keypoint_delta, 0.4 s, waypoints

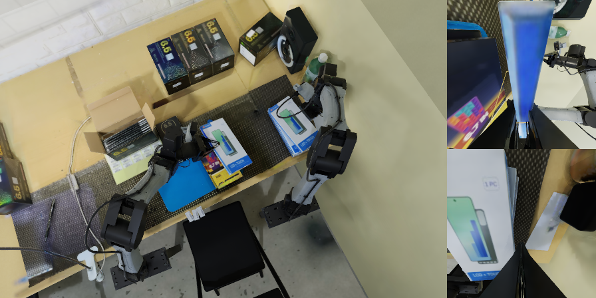R 328 1059 412, 1 100 2, 81 -2 58, 0. L -35 1037 279, 87 39 29, 33 -91 24, 13. Camera 1139, -1 97 25, 100 1 0

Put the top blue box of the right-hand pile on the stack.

R500510505500500502500500502 L466498469505487489511481495
